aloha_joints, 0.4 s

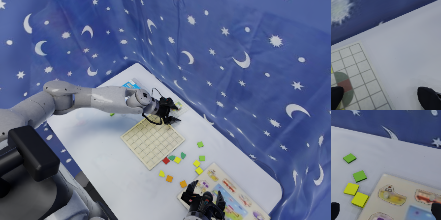R joints -114 -83 124 -134 -10 50 56, 353 -294 143, 78 25 -57, 29 -96 -3, 82. L joints 37 -59 -14 -72 -63 26 4, 579 41 11, 58 -45 -68, -61 -79 0, 67. Camera 126 -304 984, 38 36 -85, 68 -73 0
[0.652, -1.024, -0.237, -1.255, -1.100, 0.459, 0.073, 0.81, -1.992, -1.443, 2.169, -2.341, -0.167, 0.864, 0.985, 1.00]

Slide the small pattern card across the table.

[0.607, -1.036, -0.186, -1.193, -1.042, 0.426, -0.079, 0.81, -1.992, -1.443, 2.169, -2.341, -0.167, 0.864, 0.985, 1.00]
